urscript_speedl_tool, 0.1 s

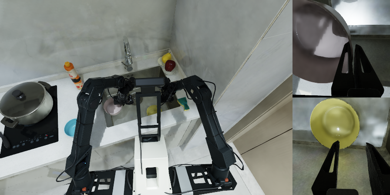R 107 975 590, -22 96 15, 94 17 28, 33. L -158 880 518, -21 97 10, 96 19 21, 3. Camera 1131, 0 84 54, 100 0 0

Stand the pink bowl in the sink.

speedl(in_tool([0.058, -0.024, -0.249, -0.13, 0.37, -0.14]), a=5) # right
rq_move(170) # right
speedl(in_tool([-0.047, 0.097, 0.245, -0.02, 0.01, -0.05]), a=5) # left
rq_move(255) # left
